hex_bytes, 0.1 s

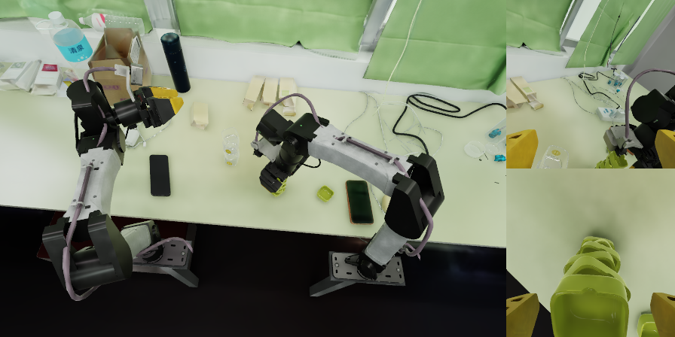R 90 727 375, -11 99 10, 65 0 76, 77. L -176 518 471, 90 0 43, 37 -52 -77, 79. Camera 852, 2 88 48, 100 -2 0

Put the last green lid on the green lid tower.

7F98007978017E58002DA8008008008008008002A8
